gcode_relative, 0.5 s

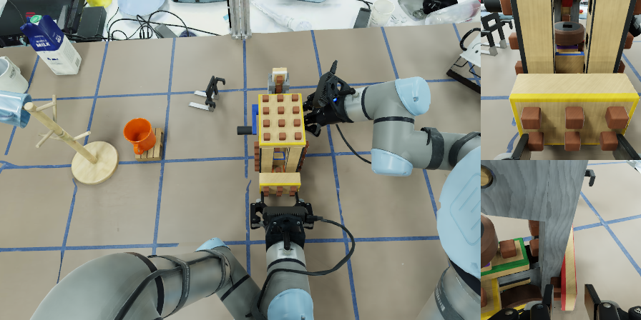R 639 -144 79, 34 65 -68, 93 -35 12, 34. L 416 -82 69, 87 -2 -50, -3 -100 0, 78. Camera 177 -20 802, 42 4 -91, -2 -100 -5

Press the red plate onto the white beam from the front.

T1 G91 G1 X2.2 Y2.9 Z-3.6 A0.0 B0.0 C0.0 S33.4
T2 G91 G1 X0.0 Y0.0 Z0.0 A0.0 B0.0 C0.0 S37.6
